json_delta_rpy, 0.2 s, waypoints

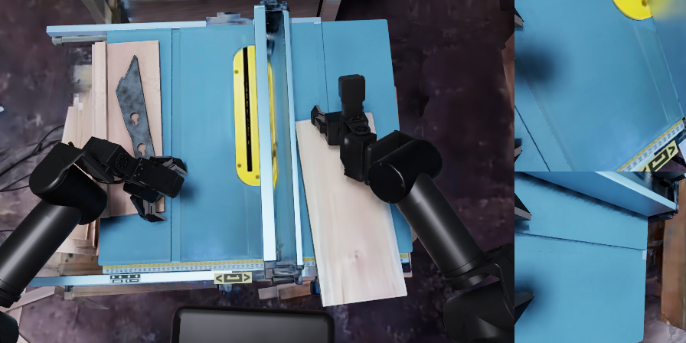R 616 -162 25, 67 11 -73, 16 -99 0, 70. L 408 184 1, -19 -47 -86, -93 36 1, 101. Camera 247 -4 1010, 22 1 -98, 4 -100 0

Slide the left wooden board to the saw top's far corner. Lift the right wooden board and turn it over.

{"right": {"position": {"x": -14.0, "y": -4.7, "z": 25.8}, "rotation": {"roll": 0.1, "pitch": 1.0, "yaw": 0.6}}, "left": {"position": {"x": 28.1, "y": 24.8, "z": 1.2}, "rotation": {"roll": 0.6, "pitch": 0.0, "yaw": -0.1}, "grip": 0.94}}
